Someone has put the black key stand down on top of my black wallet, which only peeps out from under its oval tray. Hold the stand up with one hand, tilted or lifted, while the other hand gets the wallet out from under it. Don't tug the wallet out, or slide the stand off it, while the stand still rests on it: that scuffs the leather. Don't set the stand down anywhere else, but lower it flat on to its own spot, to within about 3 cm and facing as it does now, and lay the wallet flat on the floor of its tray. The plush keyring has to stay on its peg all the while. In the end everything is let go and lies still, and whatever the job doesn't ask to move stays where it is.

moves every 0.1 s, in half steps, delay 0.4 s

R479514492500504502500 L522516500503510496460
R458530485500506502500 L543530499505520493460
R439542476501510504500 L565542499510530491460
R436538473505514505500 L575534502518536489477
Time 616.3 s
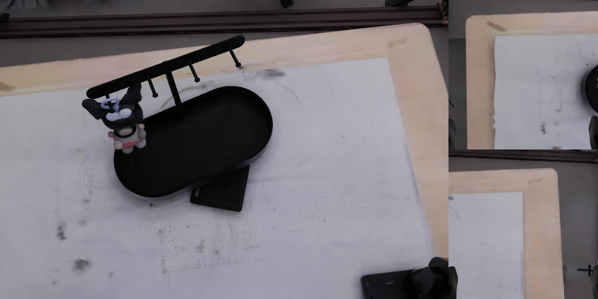C574 R591593302498587550600497509098 L415596284492587549599504510098

R448526481510518504500 L570524507520536489486
R452526486509522506500 L569522511522536489500
R449530490509524506500 L573526514520536489500
R447534487507522505500 L573530512520536489500
R446534485509522506500 L575528510520536487500
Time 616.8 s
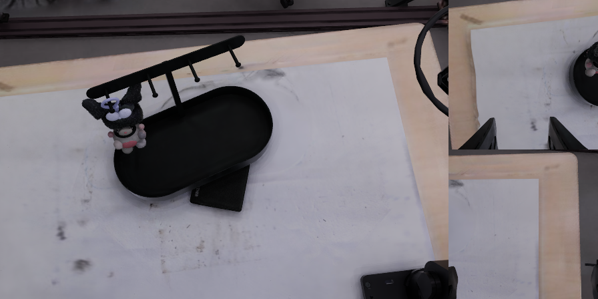C574 R580601297496589546599498511098 L424605281502588548600499497038

R447534487509524506500 L575528512522536487500
R449532488509524506500 L575526512520536487500
R447532487509526508500 L575526512520536487500
R445534487511526508500 L577526513523536485500
R447534489509526508500 L575524510523536485500
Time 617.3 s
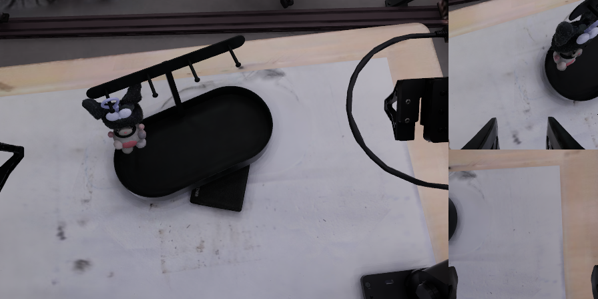C574 R568610293498589546600499507098 L436613280517584551598494479037

R447538489509526506500 L575524510523536485500
R445540491507526505500 L577522513523536485500
R445542489507524505500 L577522511521536485500
R445542489507524505500 L578522509521536485500
R443542489509524508500 L579520511523536484500
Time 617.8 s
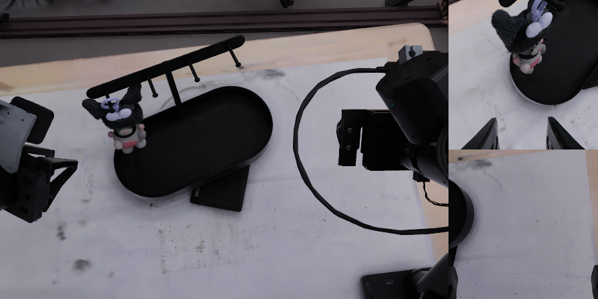C574 R555619287498588547600501502098 L450624278533580550590489458037

R443540489507522505500 L577522511523536484500
R445542489507522505500 L579526511521536483500
R445540489507522505500 L581526511521538481500
R451536490507522505500 L577522511521536483500
R461530492507520505500 L573516510521536481500
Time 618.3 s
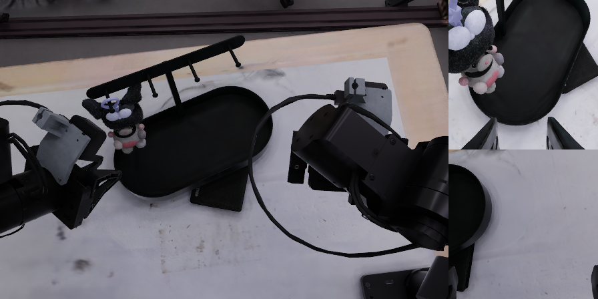C574 R542628282500588547600503494098 L463633277549574547579486440037

R470524495507518505500 L569510509523534484500
R476516498508516503500 L563506508521530483500
R482512499508514501500 L556504505519528485500
R489508502508510501500 L539494507516520486500
R495498505508508501500 L534494506514518488500
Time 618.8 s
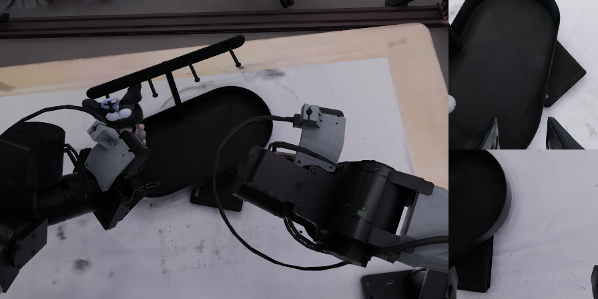C574 R530637278502588547599505487098 L476642275562568539564485424037

R501494508508506499500 L532494503512518488500
R505494507507504497500 L531500499510518489500
R505494505507504497500 L529502497510518491500
R505496505505504497500 L527498494510516491500
R503496505505502497500 L527498496510516491500
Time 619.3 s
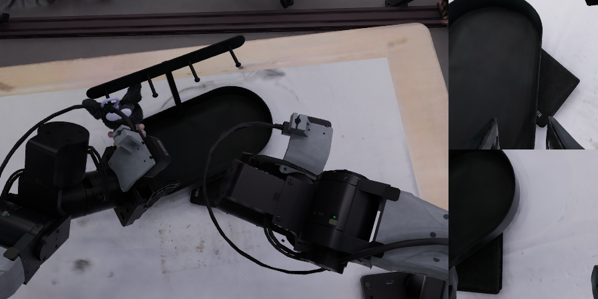C574 R526641276502588548598508481098 L483646276571562534552487416037

R504498503 L527500496508516491500
R502496500 L521498497505514493500
R502496500 L517494497505510493500
L513490496505508493500
L511490496505508495500
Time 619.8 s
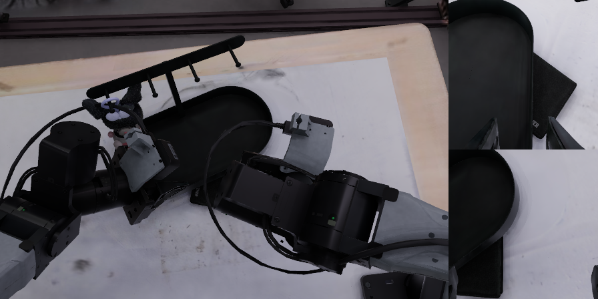C574 R526640277503587550598508480098 L487648275574559531547488412037

L509492493503508494500
L509494493503508494500
L509494495503506494500
L507496497
L503498496
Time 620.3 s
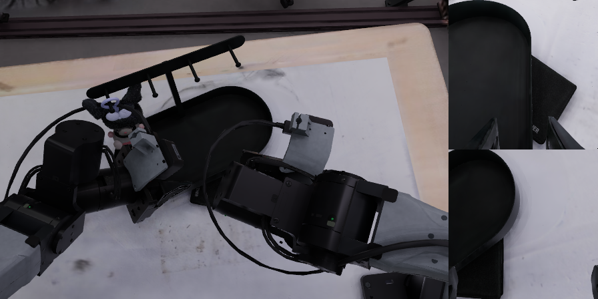C574 R526640277503586550598508480098 L488649276576558530544489411037

hold
hold
hold
hold
hold
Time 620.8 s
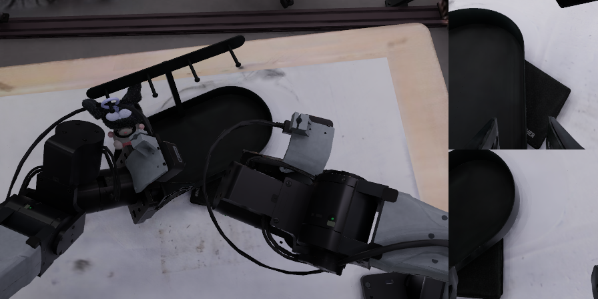C574 R526640277503586550598508480098 L489648275578555529541489410037

L512514504
L523526506
L521526506
L516528511
L511522518504492503500
L511526518504494503500
L510524516504494503500
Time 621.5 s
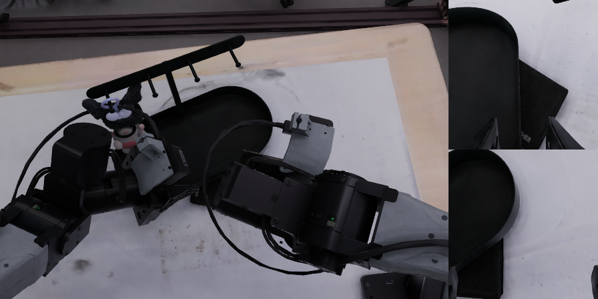C574 R526640277503586550598508480098 L491650274579555526539488409037

L506516515504492503500
L504514513502492500500
L504514515502492500500
L504520513500494502500
L502518511500494502500
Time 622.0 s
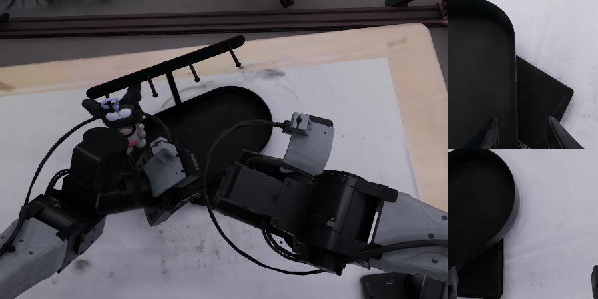C574 R526640277503586550598508480098 L494655274579556526538489408037

L502512511500494502500
L500508510502494502492
L500508510500494502492
L498508510500494502467
L497508508500494502471
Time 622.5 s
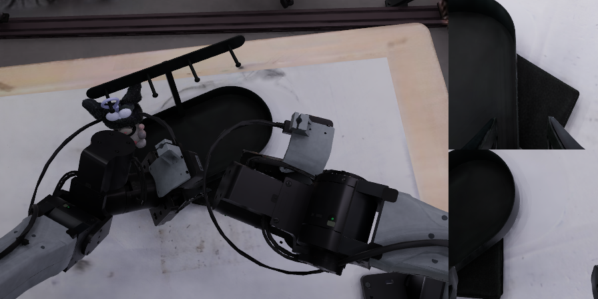C574 R526640277503586550598508480098 L496658274579556527539490408037

L497506508500494502490
L499506504
L499506504
L499506504
L499506504
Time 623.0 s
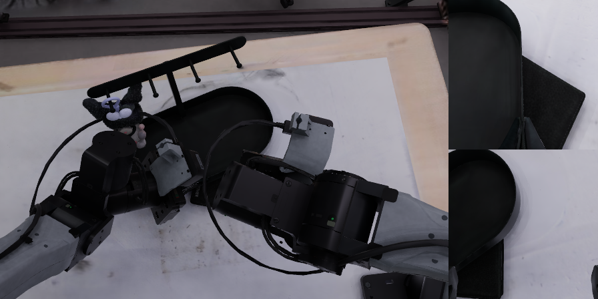C574 R526640277503586550598508480098 L496658275578555528540491409003

L498506502
L498504502
L498504502
L498504502
L498504500
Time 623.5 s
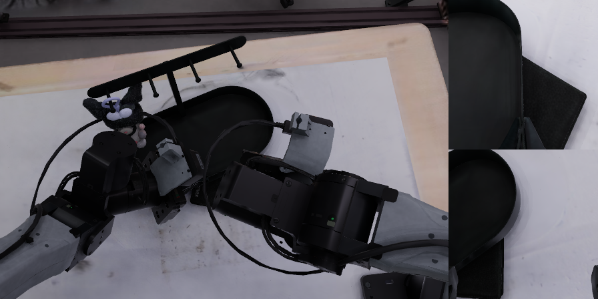C574 R526640277503586550598508480098 L496658276578555529540491409003

L496504499
L496504499
L496504499
L496504499
L496504499
L496504499
L498504500
L498494498
L498486498499498504498
L498468500501498504498
L496452499
R486512500 L485448516506500503498
R472524499 L480446535510502502498
R456538499 L475450555514504500498
R442546496 L466454569518502499498
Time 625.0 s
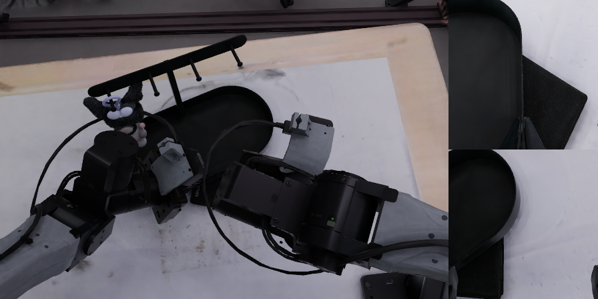C574 R526640277503586550598508480098 L496658276577557529541491409003

R433546499501502504500 L467458580523502498498
R433542501503504507500 L469458576525504498498
R447530501505506509500 L482456562523506496498
R455526501505504509500 L487454555523506496498
R461522502505504507500 L489452553523506496498
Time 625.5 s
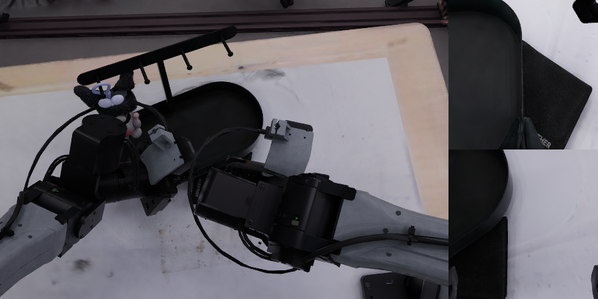C574 R522645276506587549598504482098 L492656278575561527542488410003

R463522502503504505500 L489452553525506496498
R467520503503504505500 L489452555525504496498
R477512502503504505500 L493450545525504494498
R482510501503504505500 L497448544525506494498
R482510501504504503500 L497446544525506494498
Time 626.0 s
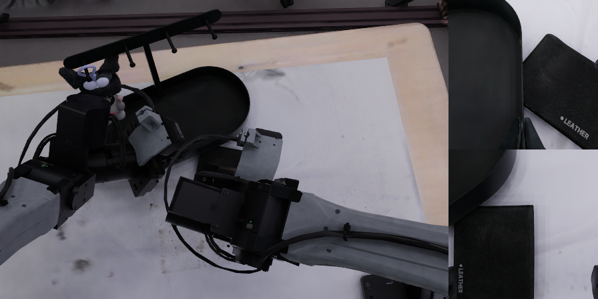C574 R512653276505587549598505482098 L486657286573562528543490410003

R482514501 L496446548525506494498
R482516499 L496446550527506494498
R484516499 L496446550527506494498
R486512500 L498444546527508494498
R489508502 L501444541528508492498
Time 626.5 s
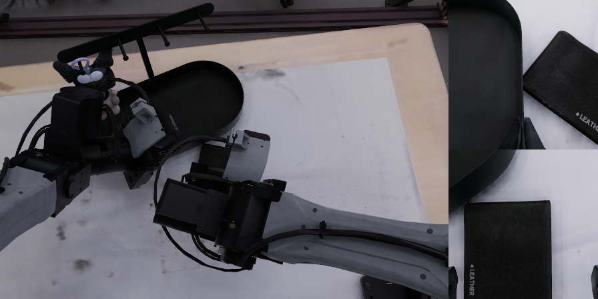C574 R508655276504587549598506481098 L484658289573563529543491410003

R493504503 L504444537528508492498
R496502501 L506444535528508492498
R498502502 L506442535528508492498
R498504502 L506442535528508492498
R500504502 L507444534528508492498
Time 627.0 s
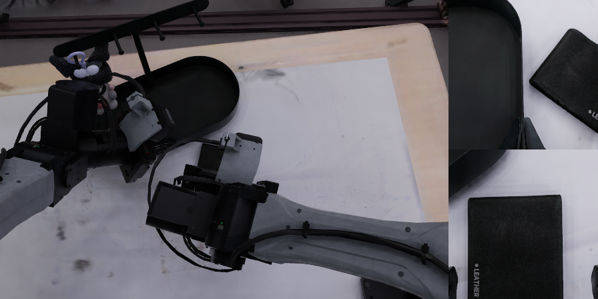C574 R506657276505587549598506481098 L482658292572563529544491411003

L511446532528508492498
L513448531528508492498
L516450529528508492498
L516450527528508492498
L514454525526506492498
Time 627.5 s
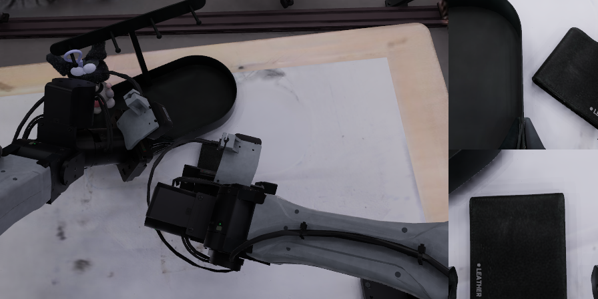C574 R505657276504587549598507480098 L481658292572564528544490411003

L513460520522504491498
L512464516517504493498
L510472514513504494498
L507484509509502497498
L503494505
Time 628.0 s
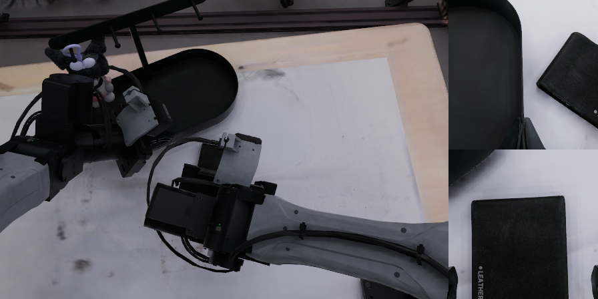C574 R505657276504586550598507480098 L481656294572562530542494410003

hold
L500504498
L500504498
L498504498
L498504500
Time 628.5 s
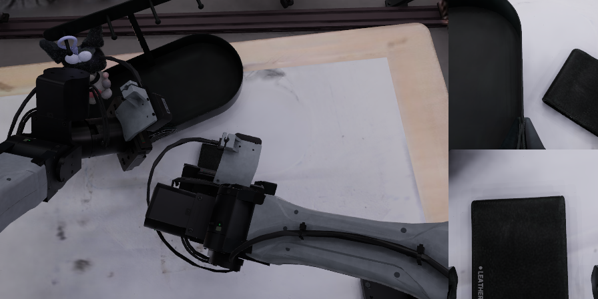C574 R505657276504586550598507480098 L482651296575557533541500409003

L498504500
L498504498
L498504500
L496504499
L498504500
R498514502 L498504498
R496528501 L498504498
R496540501 L496504499
R495542503 L498504500
R493528503 L498504498
R487516504 L498504498
R485512506 L498504498
R483510505 L498504498
R481508505 L500504498
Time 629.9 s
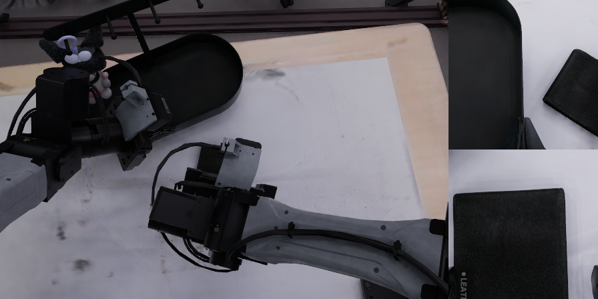C574 R506663276506587550598505479098 L482651296575557534541500409003

R479504505499498496500 L500504498
R477502506499498492500 L500504498
R477502504498498488500
R486506502495498483500
R496504501497500483500
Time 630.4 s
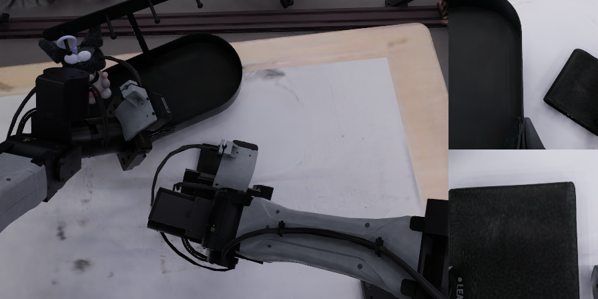C574 R505666276506587550598505479098 L482652296574557534541500409003

R498498502498500489500
R498496500499500494482
R498494500499500496482
R496494501498500498489
R496494501500500498493
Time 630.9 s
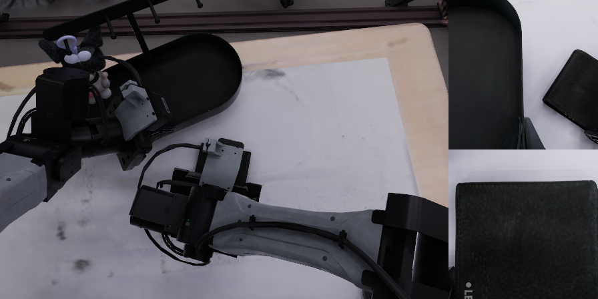C574 R501668277512587549598498480098 L482652296574557534541500409003

R496496501500500500493
R498496502500500500493
hold
hold
hold
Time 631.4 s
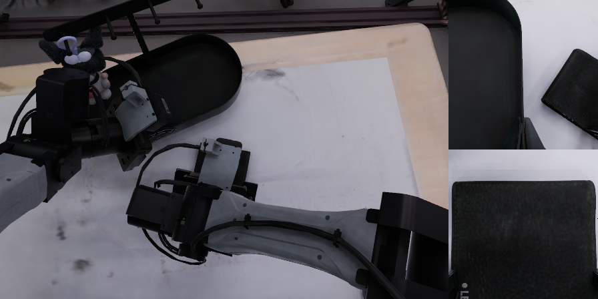C574 R501668277514587548598495480088 L482652296574558534541500409003

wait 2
R500486500
R500470500
R500448502504490501490
R500432502510480502490
R500410502515466505490
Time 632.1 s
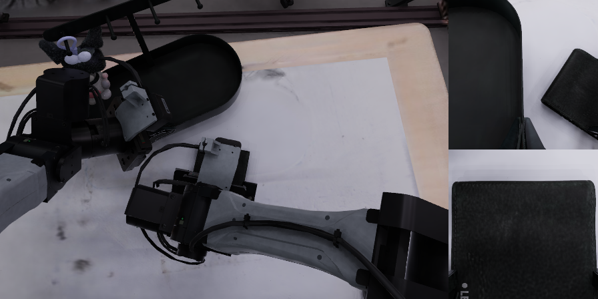C574 R501667277514587548598495480088 L482652296574558534541500409003

R500392502521456506490
R506392511525450506490
R509400520527448507490
R524430540530448505490
R533452556529446507490
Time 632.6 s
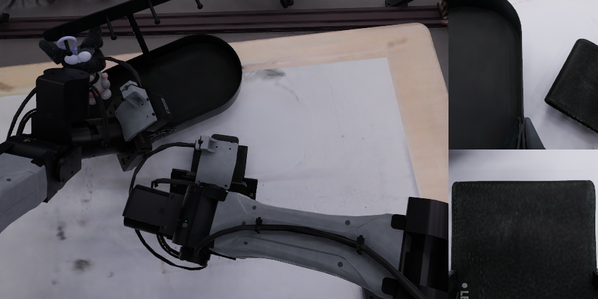C574 R501659277510585551599495489088 L482652296574558534541500409003

R537470571529448509490 L509504485
R530472574531446511490 L519508471
R510468564528446517490 L530512452
R497466554525446518490 L540508442504500503498
R478462537519458519490 L544500442508500501498
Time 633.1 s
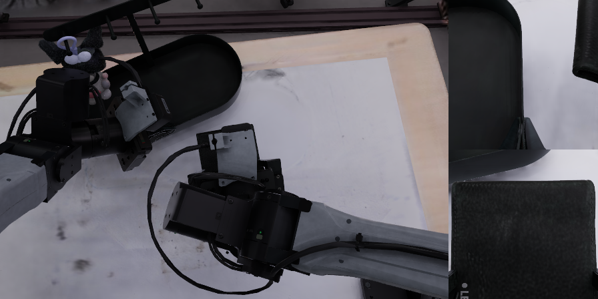C574 R509648281494579561598493519088 L482652296574558534542500409003

R466462521515470521490 L544494453512498500498
R462464508511478520490 L527486482512494498498
R469468503509486520490 L522490491512492500498
R478472500507490517490 L521492495512492500498
R480474501505492517490 L519496493514490502498
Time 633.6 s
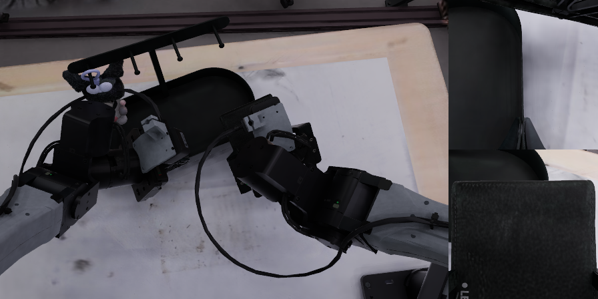C574 R519649292481573565592489539088 L488658284574561529539497408003

R483474503506494515490 L515494496512492500498
R485480504504496513490 L512498502510492500498
R491490503503500509490 L506500513512492500498
R498498502 L506502515512492500498
L503506517512492500498
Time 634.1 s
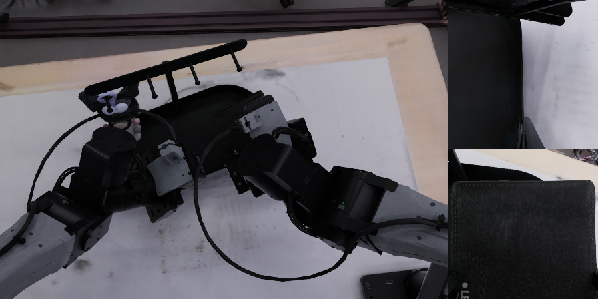C574 R516646292472570566588492546088 L494660275574561529538498407003

L504508513510494502498
L504508513508494501498
L502514514508494503498
L499518516508492503498
L499516516508492503498
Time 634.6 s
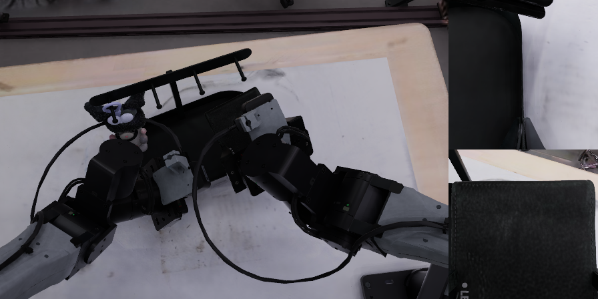C574 R514645292468568566588495547088 L495661273574560530538500407003

L497512516506492503498
L496510513504494503498
L496510513504494503498
L496510512504494503498
L496510512504494503498
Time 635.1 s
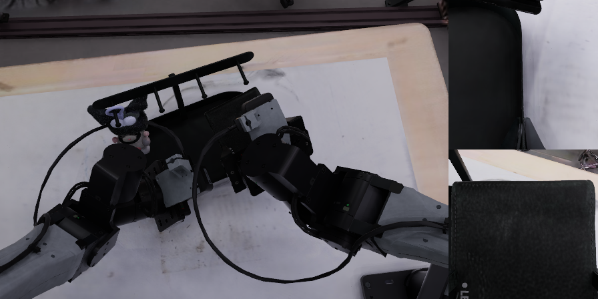C574 R514645292468567566588495547088 L496662273574559532538502408003

L494508509501494504498
L495508507
L497506504
L498504502
hold
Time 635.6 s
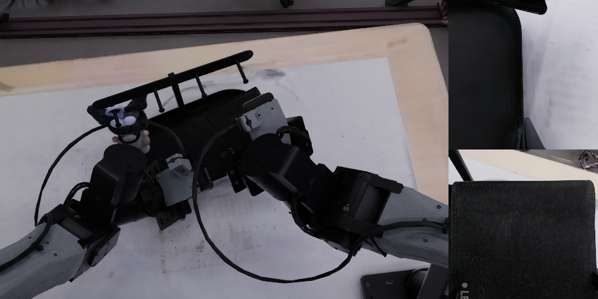C574 R514645292468568566588496547088 L496663274574559533539503408003

hold
L500502500500500500524
L500502500500500500524
L495510495493498503517
L481544470476498512500
L476562462467498515500
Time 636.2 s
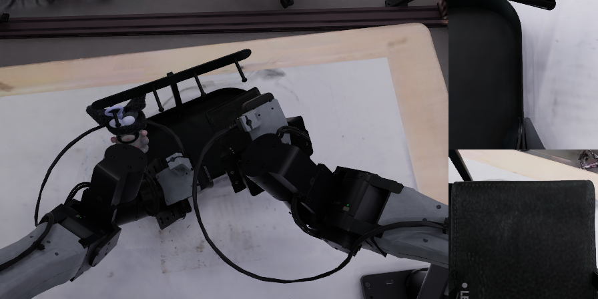C574 R514645292468568566588496547088 L496663275573559535540505409006

L476562460467498517500
L472550459467498515510
L470536459469498515510
L464506460474498512506
L460484457478500511500
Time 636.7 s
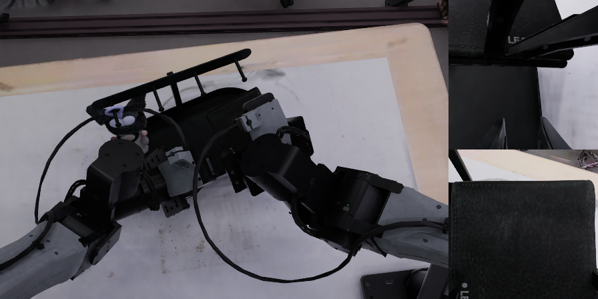C574 R515645292468568567588495547088 L499656279577549542540514409026

R488506502 L446480447478500511500
R475510504 L434486434476502512500
R471510503 L442504436474504512500
R456508507 L437518425471504514500
R438496508503498507490 L433528414469506513500
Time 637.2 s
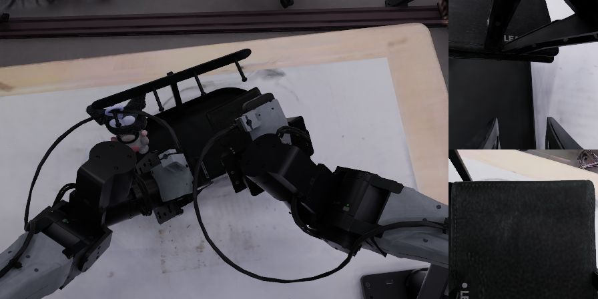C574 R515645292469568567588495547088 L496652276575551541541512410036

R438490510505498509490 L440530419469506513500
R437496512505500509490 L443530418470506511500
R437504512505500509490 L447534416468508511500
R441512515505500509490 L457536428470506509500
R449516516505500509490 L476538439470506507500
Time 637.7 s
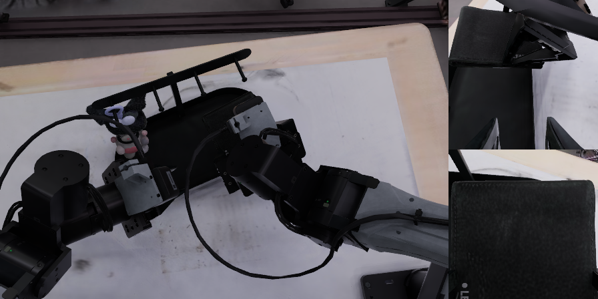C574 R511649293472570565588492546088 L486641271575550544543514411036

R461520514501500508490 L490546450470508507500
R466524513499500506490 L493544458472506508500
R467526513489500502490 L492540464475504506500
R469526513484498499490 L493538466475504506500
R470520509482498499490 L493534470477504504500
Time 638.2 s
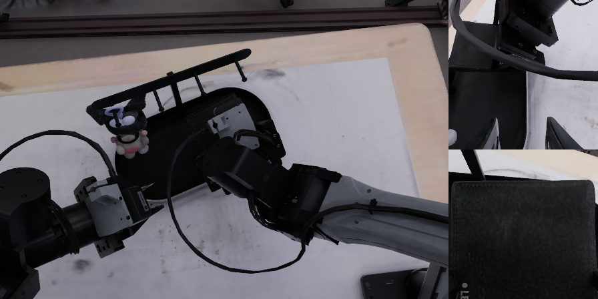C574 R505655294472570565588492546088 L479639264574552543542514410036

R479522505478498496490 L494526475481502503500
R484528497475496494490 L495518481488500502500
R487530496473496492490 L498512488491500503500
R491530494473496492490 L499504494
R491530492473496492490
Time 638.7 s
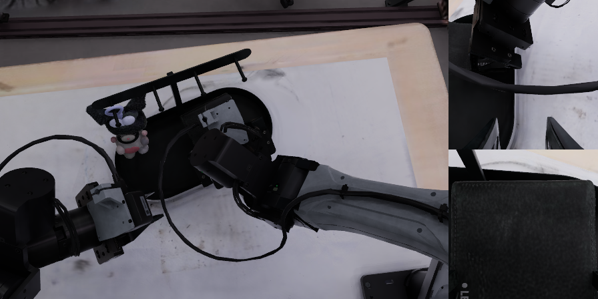C574 R502660297474574562589493546088 L478642262574556537540508409036

R491530490473498492490 L502496502
R491528490477498492490 L501494504
R491522490483498495490 L501494504
R493516491486496498490 L501494504
R491512492490498498490 L501494504
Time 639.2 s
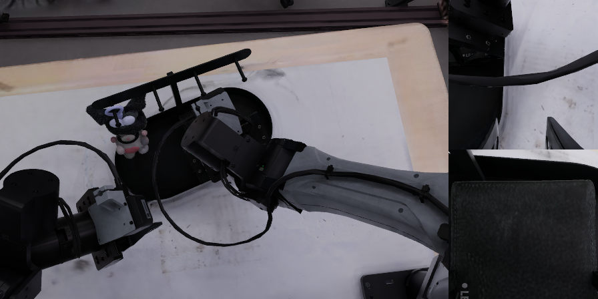C574 R501663298478582553588494546088 L477645259573560534540503408036

R491508494492498501490 L501494504
R488508496494498501490 L501494504
R488506496494498501490 L499494504
R490506496 L499496506
R492504497 L499496506
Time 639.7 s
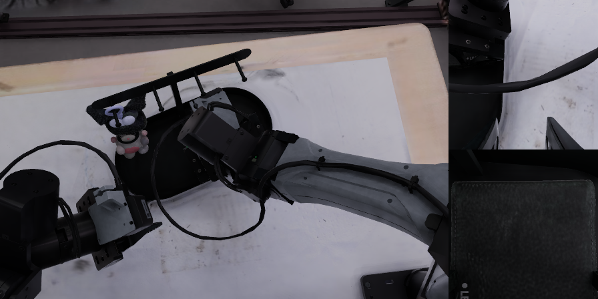C574 R501665298481586547588493547088 L477645259573560534540503408036

R496502497 L501496504
L501496504
L501496504
L499498504
hold
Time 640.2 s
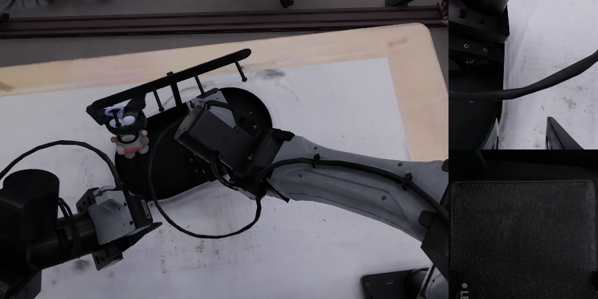C574 R500666298481587545588495547088 L477645259573560534540503408036

hold
hold
R500500500500500500514
R500500500500500500511
R500500500500500500508
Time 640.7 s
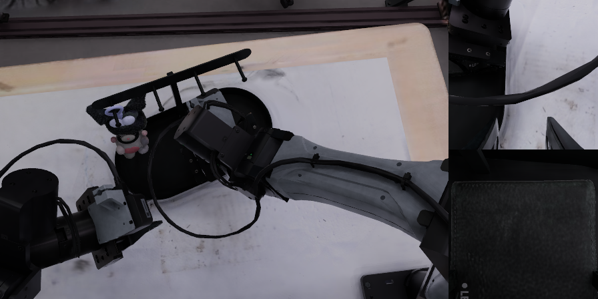C574 R500666297481587545588495547088 L478644260573559534540504408036

hold
hold
hold
R505490493
R509478485
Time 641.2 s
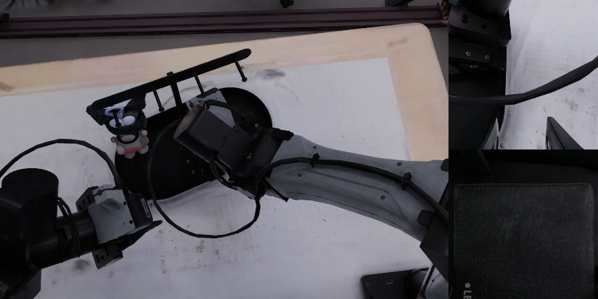C574 R500666298480587545588495547098 L478644260573559534540504408036

R515456470
R521434459
R527404437
R539394425
R549408423
R557428426501502492500
R551466452500504490500
R543490473500504488500
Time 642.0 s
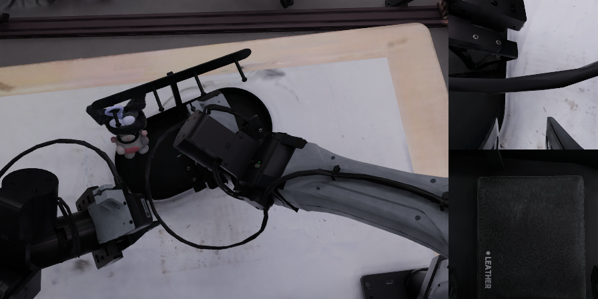C574 R501657292478587544588497548098 L478644260573559534540504408036

R534504489502504490500
R527504494501504492500
R521502495503502494500
R519500497
R515498496
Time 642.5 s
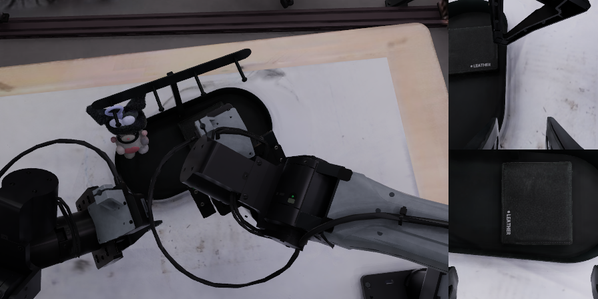C574 R505645282478587544587498549098 L478644260573559534540504408036

R509492497
R502492498
R500496500
hold
hold
